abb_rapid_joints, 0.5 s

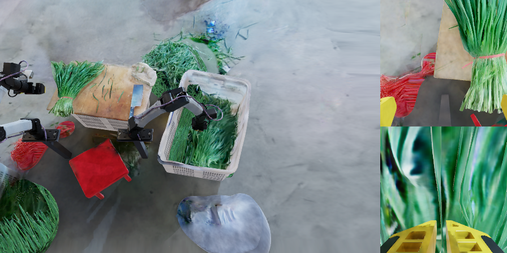R joints -75 144 84 -31 0 -64, 105 -669 223, -1 1 -100, -18 -98 -1, 8. L joints -5 52 58 -72 -2 -4, 192 270 564, 41 -1 -91, -1 -100 0, 94. Camera -612 -613 1703, 45 0 -89, 0 -100 0
T_ROB_R: MoveAbsJ [-74.6,144.1,83.7,-30.6,0.5,-64.1], vmax, fine, tool0;
T_ROB_R: g_MoveTo 8.2;
T_ROB_L: MoveAbsJ [-4.6,52.0,57.8,-71.8,-1.6,-3.9], vmax, fine, tool0;
T_ROB_L: g_MoveTo 94.0;

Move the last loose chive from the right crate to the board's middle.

T_ROB_R: MoveAbsJ [-74.5,143.8,84.2,-31.2,0.8,-64.1], vmax, fine, tool0;
T_ROB_R: g_MoveTo 6.8;
